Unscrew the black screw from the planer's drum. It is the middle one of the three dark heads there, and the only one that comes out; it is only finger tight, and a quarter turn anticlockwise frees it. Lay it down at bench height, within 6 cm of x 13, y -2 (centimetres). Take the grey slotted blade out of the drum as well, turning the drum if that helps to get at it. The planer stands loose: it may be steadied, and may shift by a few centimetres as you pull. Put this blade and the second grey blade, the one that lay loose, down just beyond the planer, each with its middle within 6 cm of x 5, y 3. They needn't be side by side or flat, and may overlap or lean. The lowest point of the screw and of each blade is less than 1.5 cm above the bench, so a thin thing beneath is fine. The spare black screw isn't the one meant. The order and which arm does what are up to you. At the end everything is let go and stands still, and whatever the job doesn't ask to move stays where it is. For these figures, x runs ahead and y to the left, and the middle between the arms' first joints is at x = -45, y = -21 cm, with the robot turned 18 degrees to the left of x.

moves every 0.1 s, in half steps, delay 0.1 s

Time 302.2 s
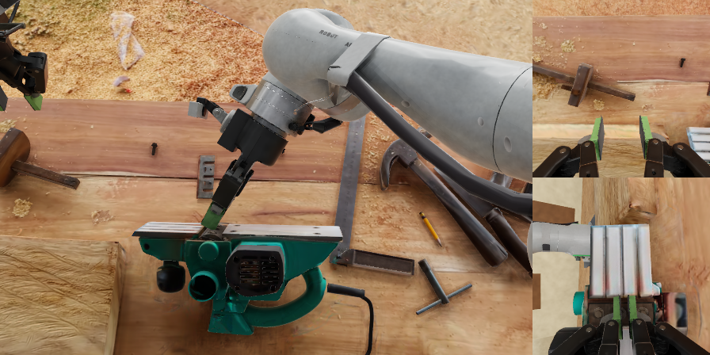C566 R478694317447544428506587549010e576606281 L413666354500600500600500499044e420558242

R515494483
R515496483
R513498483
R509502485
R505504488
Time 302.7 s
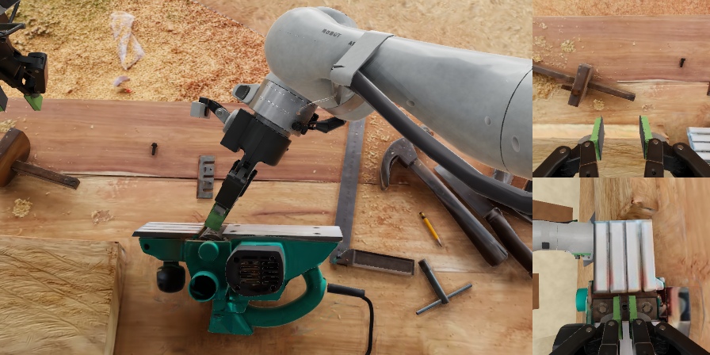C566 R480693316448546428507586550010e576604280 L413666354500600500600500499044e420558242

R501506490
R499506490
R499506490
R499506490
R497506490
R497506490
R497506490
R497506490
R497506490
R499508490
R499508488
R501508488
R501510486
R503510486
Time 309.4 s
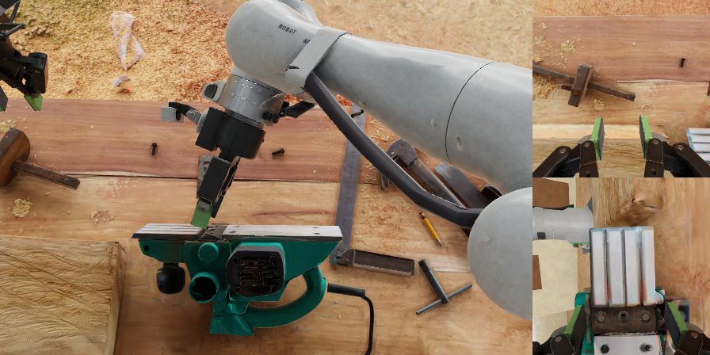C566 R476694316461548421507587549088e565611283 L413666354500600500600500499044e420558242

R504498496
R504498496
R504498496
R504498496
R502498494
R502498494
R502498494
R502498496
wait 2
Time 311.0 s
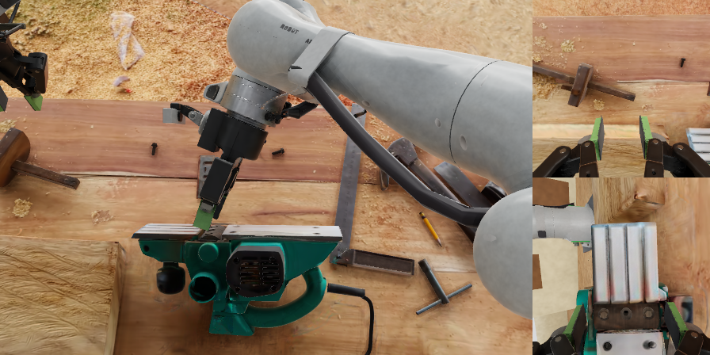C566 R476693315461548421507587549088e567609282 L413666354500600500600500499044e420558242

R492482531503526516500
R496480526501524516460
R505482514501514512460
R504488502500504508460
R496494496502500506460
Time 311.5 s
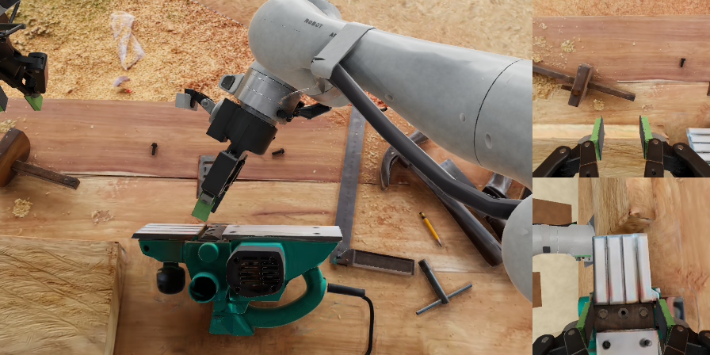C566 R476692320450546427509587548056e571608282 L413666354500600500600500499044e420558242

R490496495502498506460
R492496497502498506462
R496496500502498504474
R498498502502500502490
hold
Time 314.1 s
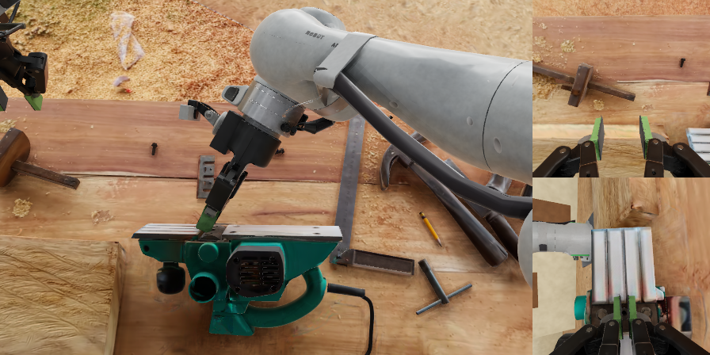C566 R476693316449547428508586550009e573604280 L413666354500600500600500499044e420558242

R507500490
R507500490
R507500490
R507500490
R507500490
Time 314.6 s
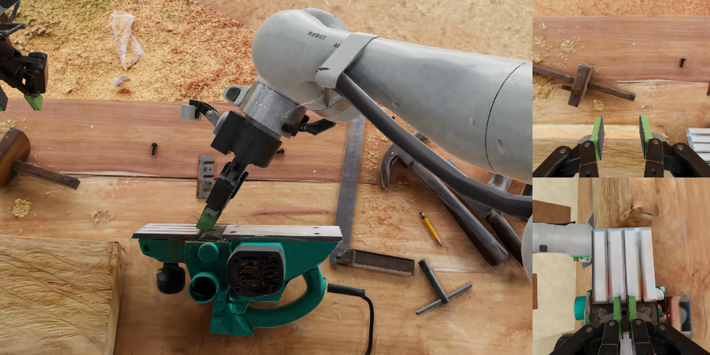C566 R476693316448546428508586550009e573603280 L413666354500600500600500499044e420558242

R505500490
R505500490
R503502490
R503502492
R503502492
R503502492
R503502492
R503502492
R503502492
R503502492
R503502492
R505502492
R507502490
R509502489
R511502489
R511502491
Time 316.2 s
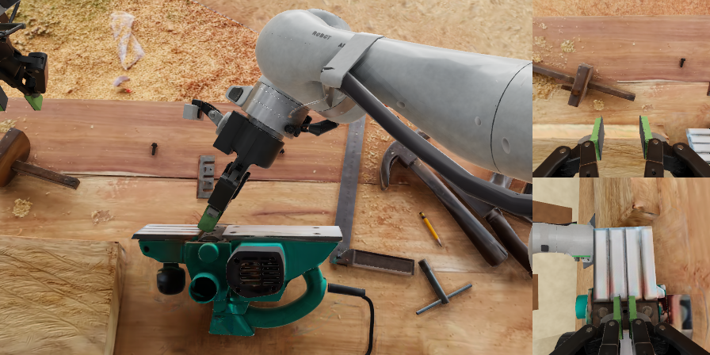C566 R477693316448546428507586550009e574603280 L413666354500600500600500499044e420558242

R513504491
R513504491
R513504491
R513504491
R513504489
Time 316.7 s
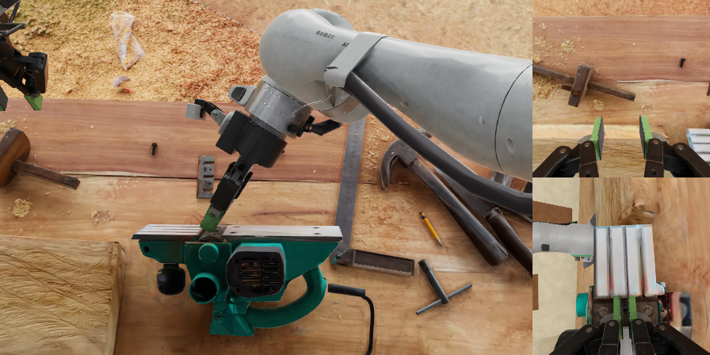C566 R478693316447546428507586550009e575603280 L413666354500600500600500499044e420558242

R513506489
R511506487
R511506487
R509506487498494498500
R507506488498494498500
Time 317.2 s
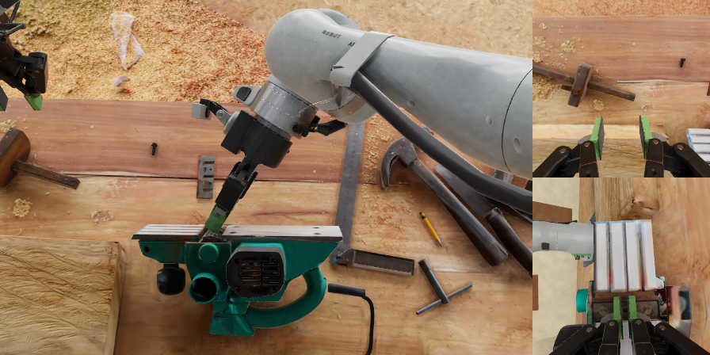C566 R480693316447546428507586550009e576602280 L413666354500600500600500499044e420558242

R505508486498494498500
R503508486498494498500
R503508486500494498500
R501508486500494498500
R499508486500494498500
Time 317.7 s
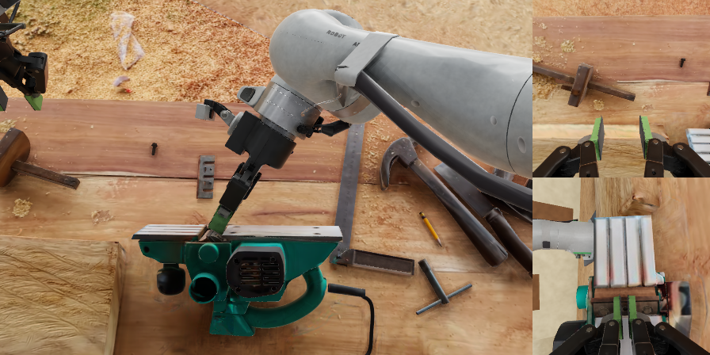C566 R481693316447545428507587549009e577602279 L413666354500600500600500499044e420558242

R497508486
R495508488
R493506488
R491506489
R491506489
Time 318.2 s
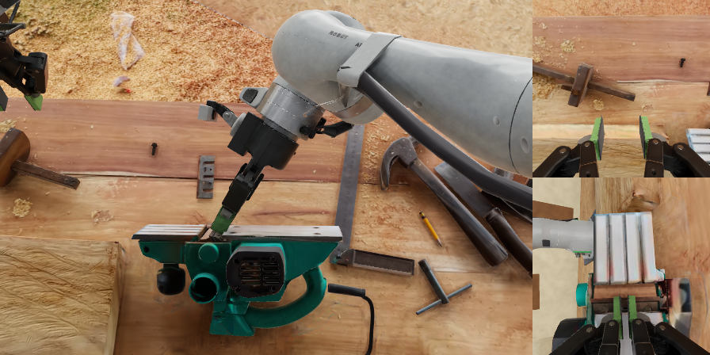C566 R482693315447545428507587549009e577602279 L413666354500600500600500499044e420558242

R491506489
R491506489
R491506489
R491506489
R491506489
R491506489
R496502494500494498500
R498500500500494498500
R498496504500494498500
R499494510500494498500
R499490516500494498500
R497486522500494498500
R498486528500494498500
R498486536
R498492536502498498540
R496496536502498496540
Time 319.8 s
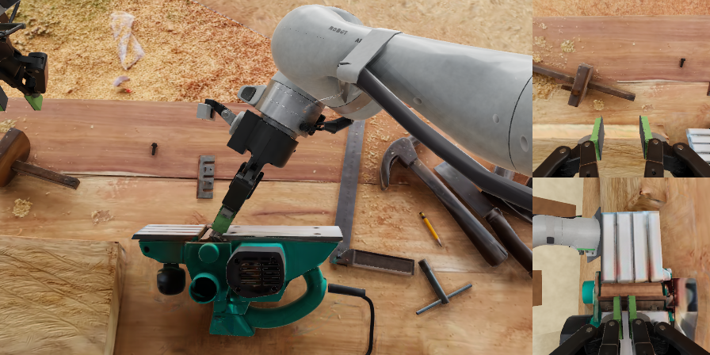C566 R483690315449544426505588548009e577602279 L413666354500600500600500499044e420558242

R492502537504500496540
R490502535504500496540
R488504537504500496540
R488504535504500496540
R488502537504502498528
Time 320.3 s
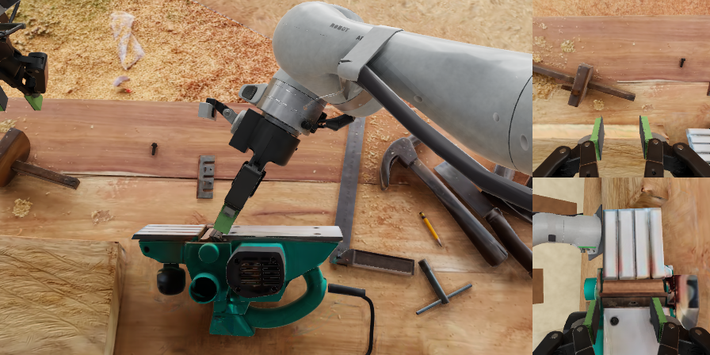C566 R483690314450544425505588548073e576602280 L413666354500600500600500499044e420558242

R488500539504504498515
R494496538
R500494534
R504492526
R503494514
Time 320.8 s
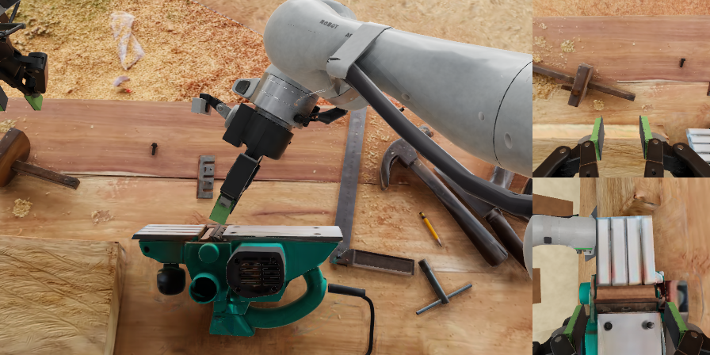C566 R482691319450546426507587549088e574604281 L413666354500600500600500499044e420558242

R500494504
R500496498
R500496496
R500496496
R495500490500494498500
R489502487500490496500
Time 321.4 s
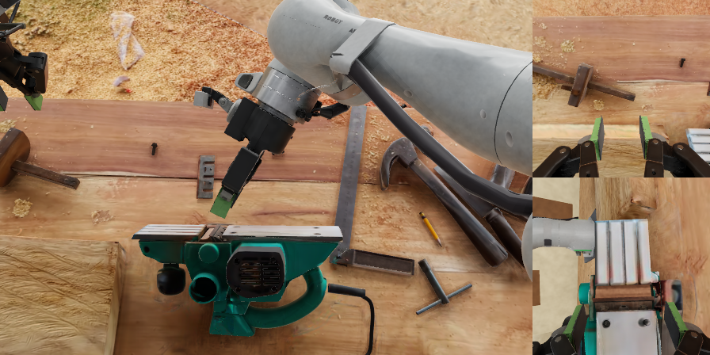C566 R482691319450546426507587549088e574605281 L413666354500600500600500499044e420558242

R489504489500492496500
R484508493500492496500
R482510495500490494500
R484510497500490494500
R482512497500490494500
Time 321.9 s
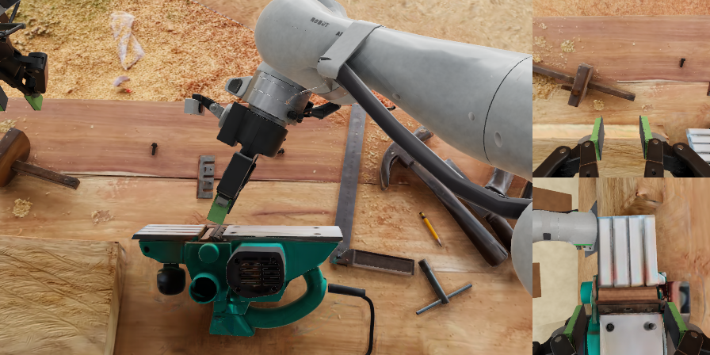C566 R480691317456547423506587549088e571606281 L413666354500600500600500499044e420558242

R482514497500488494500
R484514497500490494500
R486512501500492496500
R490510503
R496506506
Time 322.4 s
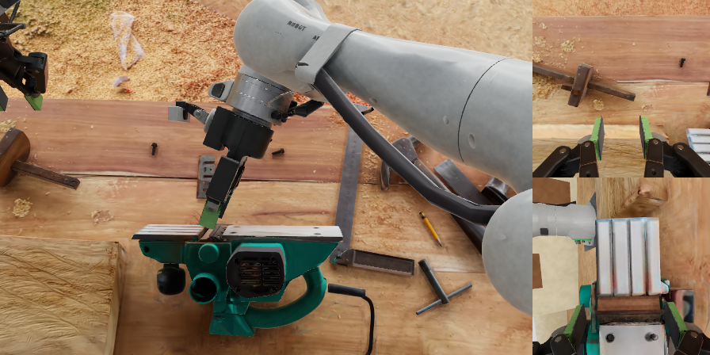C566 R478692315462547421506587549088e567609282 L413666354500600500600500499044e420558242

R498506506
R500504506
R498506504
R496504502
R496504500
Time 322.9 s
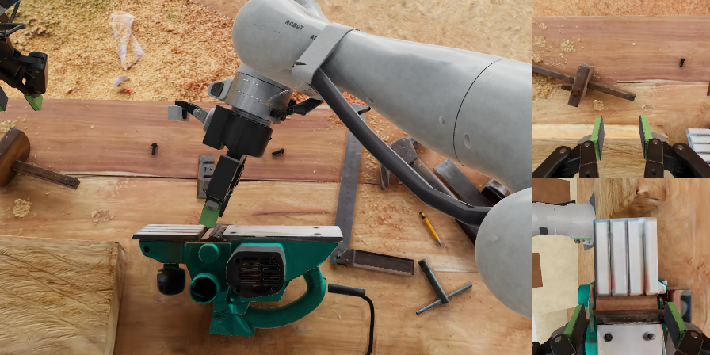C566 R478692316462547421506587549088e566609282 L413666354500600500600500499044e420558242

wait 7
R502500496
R502502492
R503504488
R503506484
R505508482
R505508478
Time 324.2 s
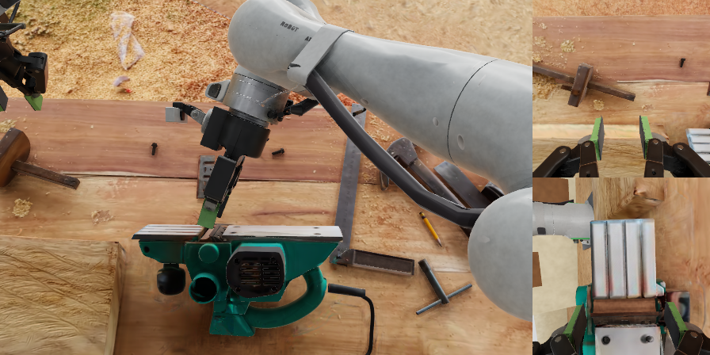C566 R478693316463548420506587549088e565610282 L413666354500600500600500499044e420558242

R505508480
R507508480
R507508482
R507506484
R507504484
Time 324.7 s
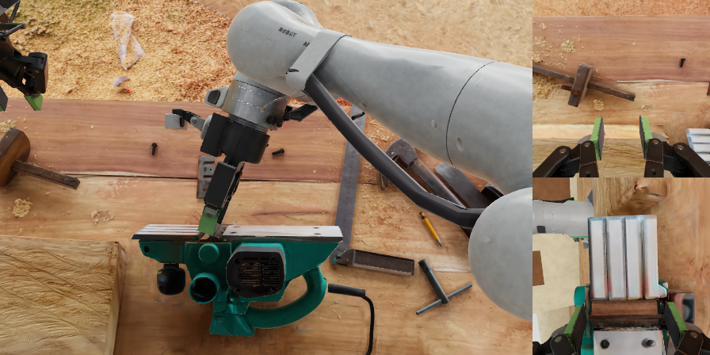C566 R478695314463547419507588548088e566610282 L413666354500600500600500499044e420558242

R507504486
R507502486
R505500488
R505498490
R505498490
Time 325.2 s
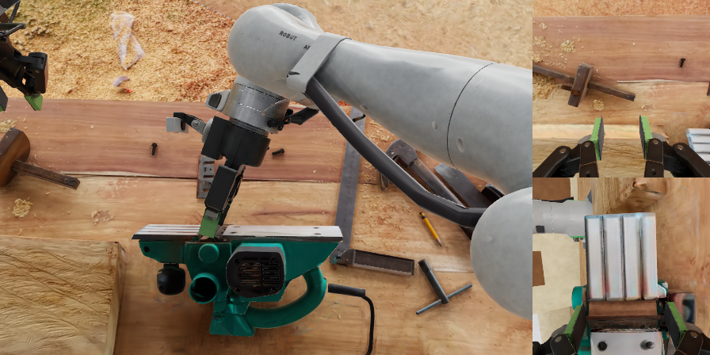C566 R478695313463546419507588547088e566609282 L413666354500600500600500499044e420558242

R505498490
R505498488
R507498486
R505498484
R503500486
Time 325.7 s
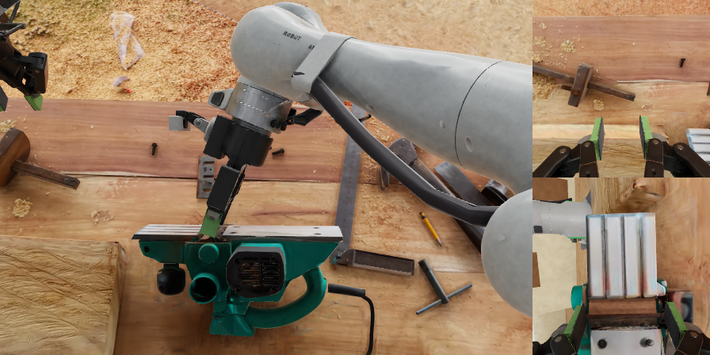C566 R479695313462548421506586550088e567608282 L413666354500600500600500499044e420558242

R497500490
R494498494
R494498498
R494498498
R496498498
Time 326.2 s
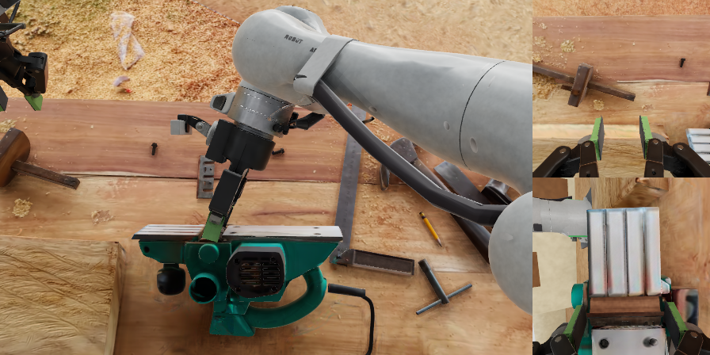C566 R479695312462548421506587550088e568606281 L413666354500600500600500499044e420558242

hold
hold
hold
R498502500500500498483
R498502500500500498483
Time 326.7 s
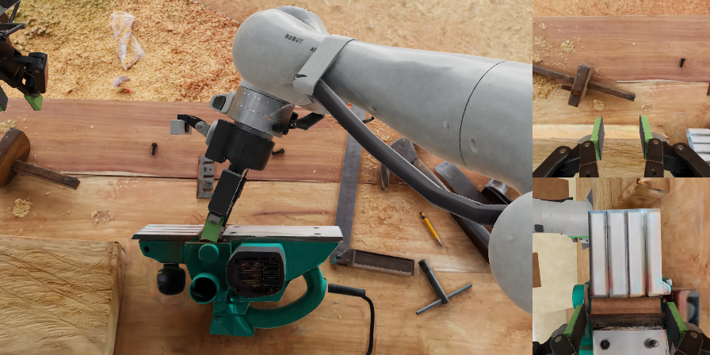C566 R479695312462548421506587549088e568606281 L413666354500600500600500499044e420558242

R498502500500500498483
R498502496498500498489
R498502496500500498489
R498502496500500498489
R494498502
R490496507
R485492515
R481488521
R478486525
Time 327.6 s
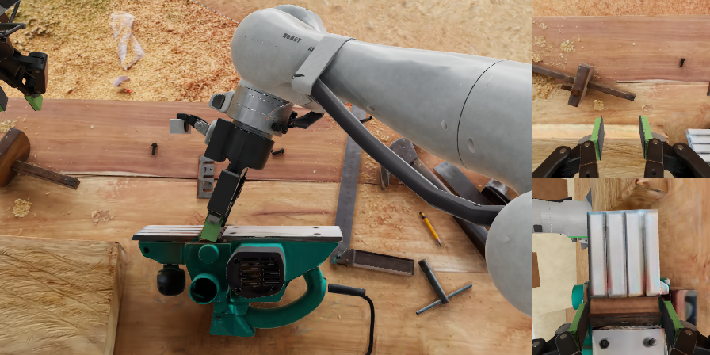C566 R479695312463548421506586550082e567606281 L413666354500600500600500499044e420558242

R476484530
R474482534
R474482534
R476484532496504502490
R474484534494506502490
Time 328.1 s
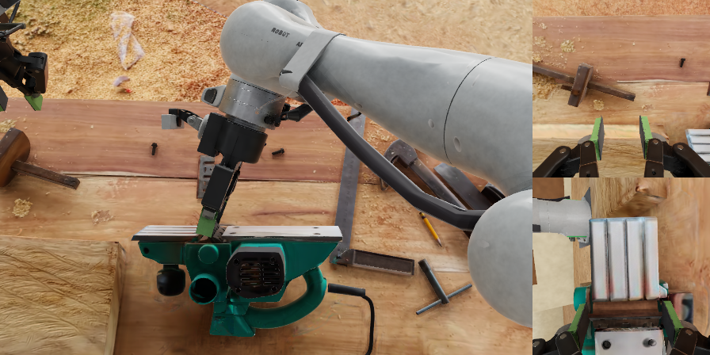C566 R477694314465550421506586551082e564607281 L413666354500600500600500499044e420558242

R476484534494506502490
R480488527494506502490
R485490523494506502490
R487494523496506502490
R489498523496508502490
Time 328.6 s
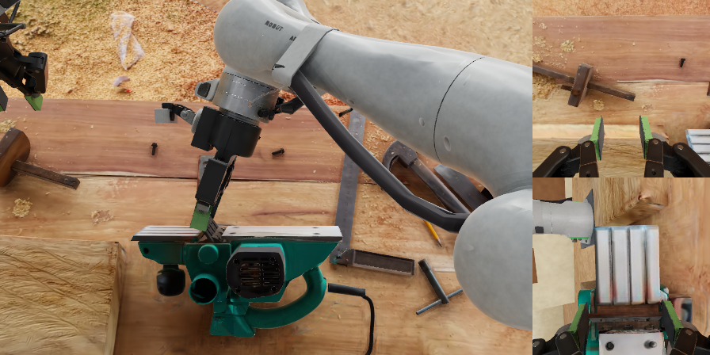C566 R475692315465550421505586551082e562609282 L413666354500600500600500499044e420558242

R491498523494508502490
R493498520496506502490
R495498516496506502490
R499500512
R504498506
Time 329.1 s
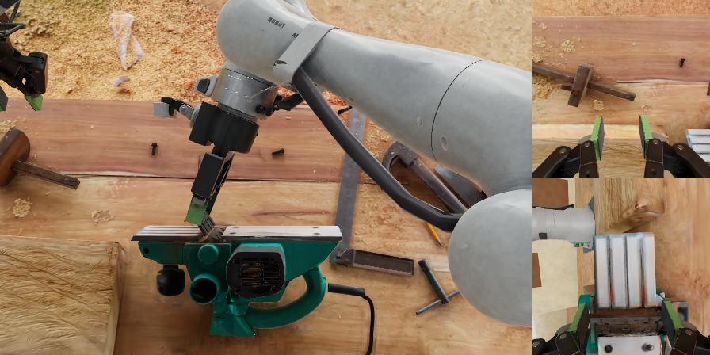C566 R473692318462548421507587549082e562612283 L413666354500600500600500499044e420558242

R508496502
R508494500
R508496498
R506498498
R506500496
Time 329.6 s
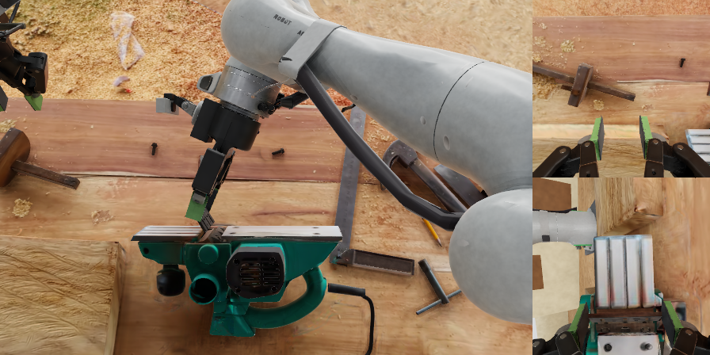C566 R473692319461547421506587548082e562613283 L413666354500600500600500499044e420558242

R504502496
R504502496
R504502496
R504502496
R499498518511496491490
R492496541519494485490
R497502552531494476490
R503510556538492470490
R513520553542492467490
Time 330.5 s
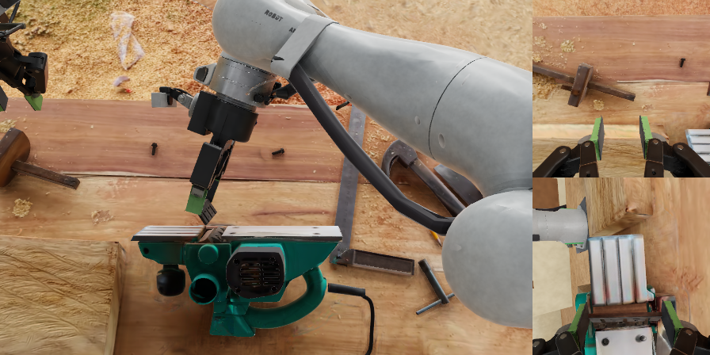C566 R474692323467557425512581557082e559611282 L413666354500600500600500499044e420558242

R519526553546492465490
R523528553546492465490
R527530548546492465490
R529530542546492465490
R531530540546492463490
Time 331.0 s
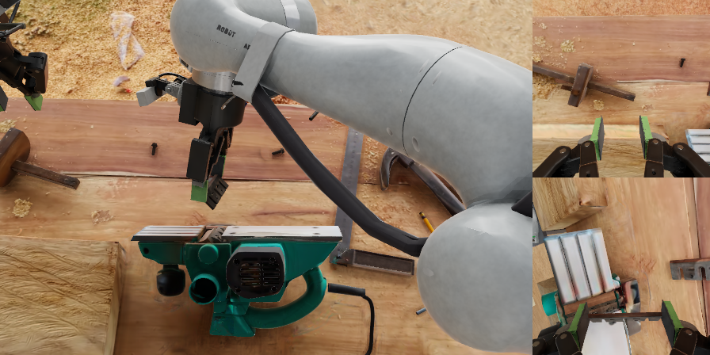C566 R478696333485581443524559577082e553604279 L413666354500600500600500499044e420558242

R533528540546492463490
R533526540546492463490
R533524540546492465490
R533524540546492465490
R533524540546492465490
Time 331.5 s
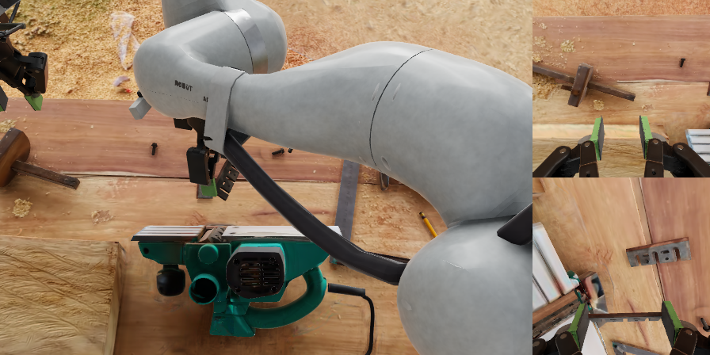C566 R483701340507594467530530591082e547597274 L413666354500600500600500499044e420558242

R533524540544492465490
R526536528536492472490
R517544519529494478490
R513546511521494485490
R511540509515496491490
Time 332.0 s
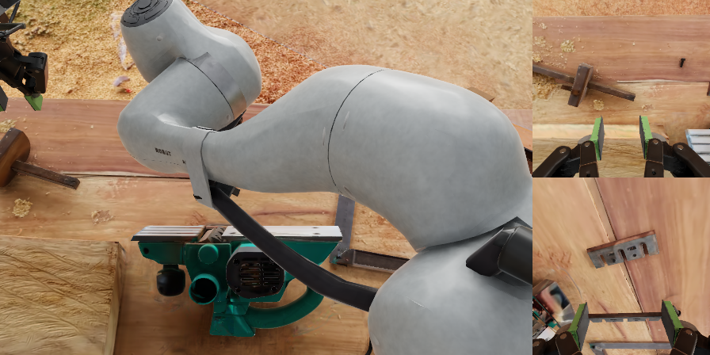C566 R487708345524596487530506595082e542595271 L413666354500600500600500499044e420558242

R504534508510496495490
R500528508508496498490
R498526508506498498490
R496528506506498498490
R492530506506498498490
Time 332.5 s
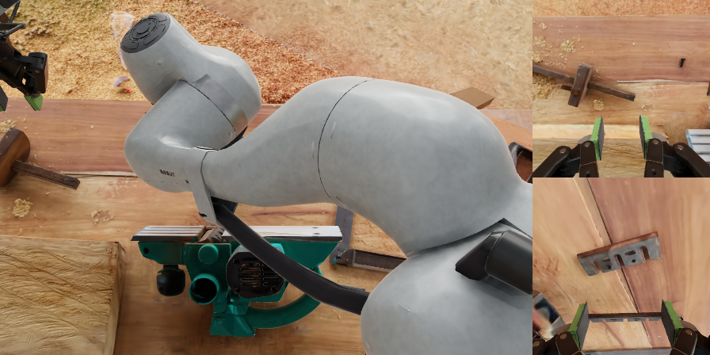C566 R488712344526596489530503595082e541595271 L413666354500600500600500499044e420558242

R492532506506498498490
R491534509506498498490
R493528508506496500490
R493522510506496500490
R493516510
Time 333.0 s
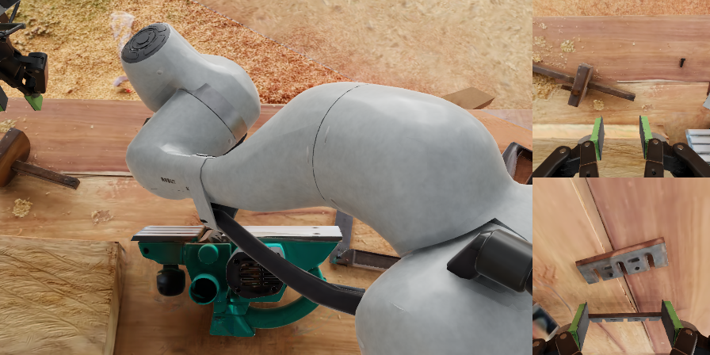C566 R488716344526596490530502595082e541596271 L413666354500600500600500499044e420558242

R493512510
R493512510
R493512510
R495512508
R496510506
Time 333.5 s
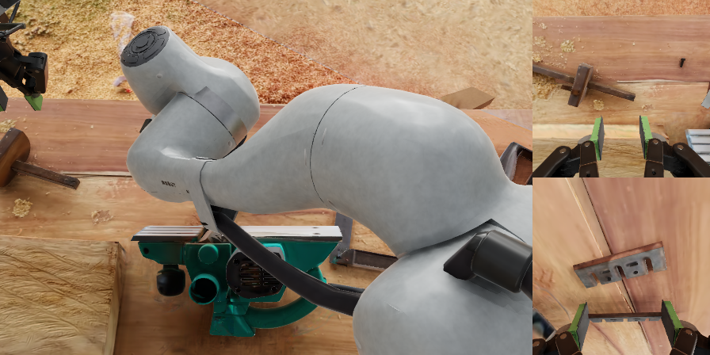C566 R487717345527596492528501596082e540596271 L413666354500600500600500499044e420558242

R498506504
R498500504
R498498504
R498496504
R498496504
R498496504
hold
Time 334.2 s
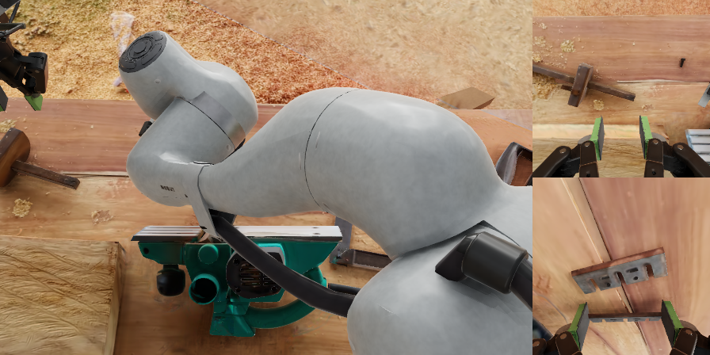C566 R487717345527596492528500596082e539597271 L413666354500600500600500499044e420558242

hold
hold
hold
hold
R502500498498500500514
R502500498498500500507
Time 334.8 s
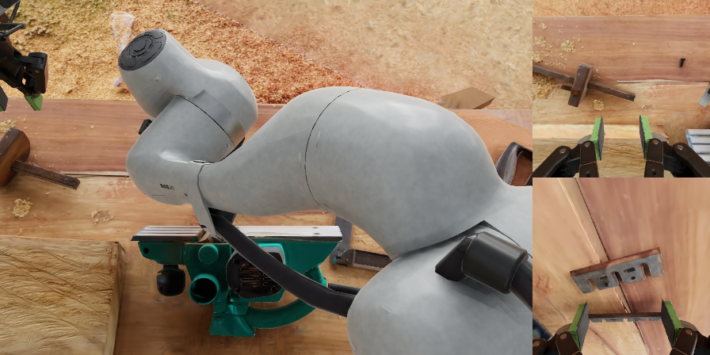C566 R487717345527596493528500596082e539597271 L413666354500600500600500499044e420558242

R502500498498500500507
hold
R502454498
R500410498
R500370496
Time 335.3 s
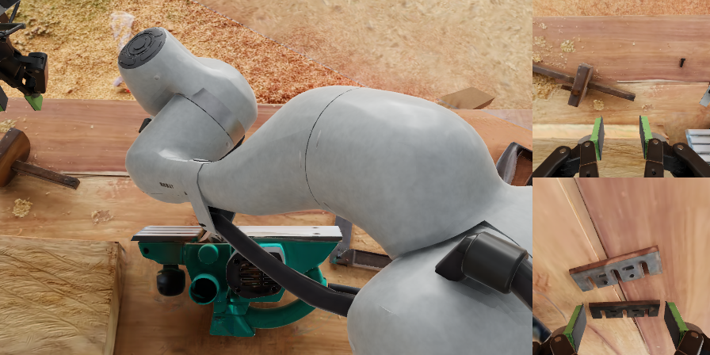C566 R487714346527596492529499596088e540595270 L413666354500600500600500499044e420558242

R500342492
R501332484
R503332480494498504500
R505384480494498504500
R503436480494498504500
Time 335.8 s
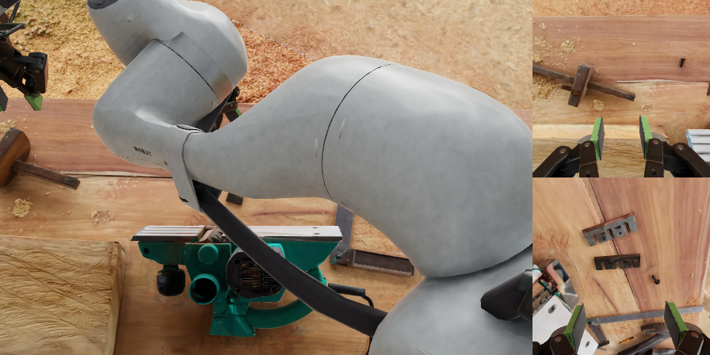C566 R487686347529595494530497595088e541587265 L413666354500600500600500499044e420558242

R501480482492496506500
R501502482492496506500
R501506482492496506500
R501506482492498506500
R501504486494498504500
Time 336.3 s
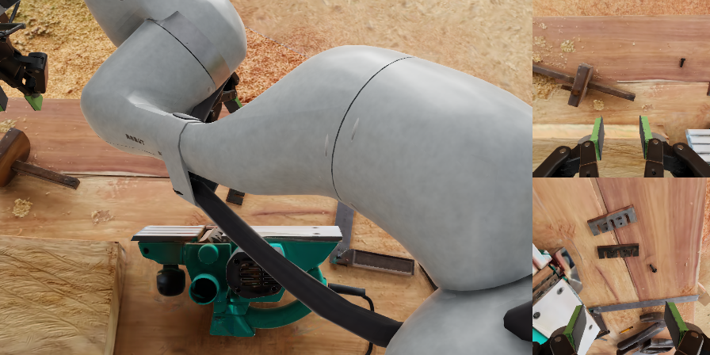C566 R487683346528596493529498596088e542584263 L413666354500600500600500499044e420558242

R501500490
R500498494
R498496496
R500494498
R500494500
